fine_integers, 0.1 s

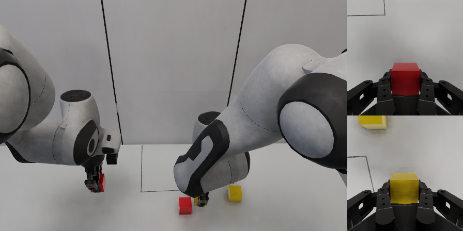R 397 -86 82, 1 1 -100, -100 8 0, 38. L 421 233 135, 0 -1 -100, -100 0 0, 37. Camera -151 36 882, 76 -4 -65, -4 -100 2
39688,-8565,8165,-21287,22998,11,3751,42066,23312,13535,22151,-22185,24,3741

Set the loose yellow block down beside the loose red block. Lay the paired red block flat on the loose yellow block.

39933,-5334,8096,-21670,22820,9,45,42061,23296,13532,22149,-22188,26,45
